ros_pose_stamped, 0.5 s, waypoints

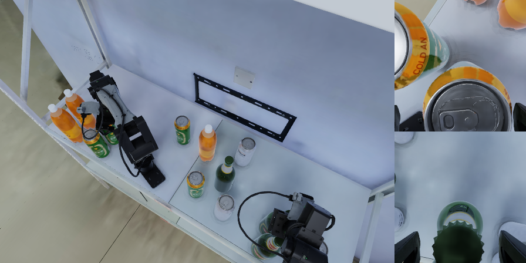R 221 -203 239, 45 29 -85, 53 -85 0, 67. L -38 508 156, -32 18 -93, 55 83 -3, 92. Camera -83 -144 1029, 31 38 -87, 78 -63 0
right_pose: {position: {x: 0.2214, y: -0.2034, z: 0.2395}, orientation: {x: -0.924, y: -0.265, z: -0.266, w: 0.078}}
right_gripper: {position: 0.0666}
left_pose: {position: {x: -0.0382, y: 0.5083, z: 0.1564}, orientation: {x: -0.285, y: -0.940, z: -0.038, w: 0.182}}
left_gripper: {position: 0.0922}

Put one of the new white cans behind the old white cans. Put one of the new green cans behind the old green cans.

right_pose: {position: {x: 0.1890, y: -0.2106, z: 0.2998}, orientation: {x: -0.930, y: -0.197, z: -0.304, w: 0.060}}
right_gripper: {position: 0.0676}
left_pose: {position: {x: 0.0079, y: 0.4943, z: 0.1981}, orientation: {x: -0.449, y: -0.865, z: -0.093, w: 0.202}}
left_gripper: {position: 0.0920}
